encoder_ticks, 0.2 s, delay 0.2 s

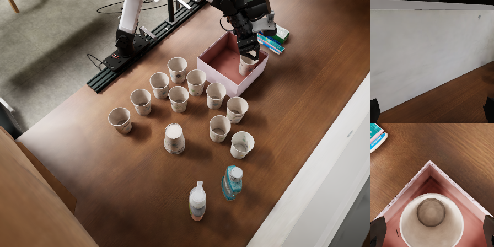R joints 33 111 83 -33 -2 -8, 402 15 128, 39 28 -88, 66 -75 5, 81. L joints 25 100 59 40 61 1, 465 301 292, 81 -59 -1, -59 -81 2, 91. Camera 665 -661 871, -30 35 -89, 76 65 0
2422,3306,2996,1674,2030,1953,81,2330,3185,2714,2498,2743,2059,91

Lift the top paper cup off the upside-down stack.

2376,3161,2889,1705,2047,1970,81,2298,3172,2688,2511,2742,2059,92
